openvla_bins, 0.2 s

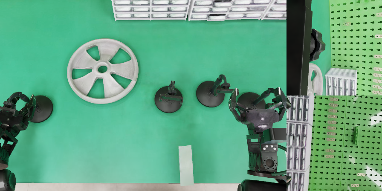R 317 -34 704, 0 -98 20, 100 -1 -7, 108. L -417 6 881, 20 -84 51, 98 18 -8, 51. Camera 947, -1 -36 -93

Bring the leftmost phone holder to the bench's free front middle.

128 128 128 128 128 128 255 128 128 128 128 128 129 24
